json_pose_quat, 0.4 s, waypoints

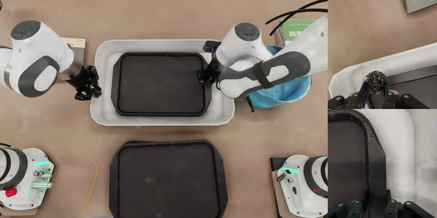R 373 -177 25, 1 11 -99, 1 -99 -11, 34. L 285 272 111, -5 -17 -98, 97 -23 -2, 29. Camera 1 3 860, 28 1 -96, 2 -100 0
{"right": {"position": [0.373, -0.177, 0.025], "rotation": [0.056, -0.998, -0.006, -0.004], "gripper": 0.034}, "left": {"position": [0.285, 0.272, 0.111], "rotation": [0.049, 0.780, 0.619, -0.074], "gripper": 0.029}}

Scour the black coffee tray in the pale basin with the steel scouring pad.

{"right": {"position": [0.368, -0.179, 0.023], "rotation": [0.052, -0.999, -0.011, 0.003], "gripper": 0.000}, "left": {"position": [0.283, 0.355, 0.110], "rotation": [0.058, 0.842, 0.528, -0.098], "gripper": 0.000}}
